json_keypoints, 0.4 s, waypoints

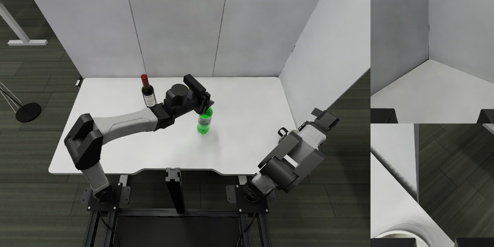R 199 -556 79, 39 -49 -78, -70 -71 9, 6. L 326 -136 233, 58 -79 -19, -81 -59 0, 25. Camera -182 -47 876, 53 1 -85, 0 -100 -2
{"right": {"points": [152.1, -497.6, 172.8, 207.9, -546.8, 77.7, 189.7, -565.1, 80.1]}, "left": {"points": [256.5, -40.6, 256.0, 307.8, -148.9, 233.0, 344.0, -122.5, 232.9]}}

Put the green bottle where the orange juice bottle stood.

{"right": {"points": [150.7, -498.0, 191.3, 205.6, -548.4, 96.8, 191.7, -562.7, 98.4]}, "left": {"points": [255.5, -39.0, 271.2, 315.6, -140.1, 245.1, 331.8, -128.5, 245.0]}}
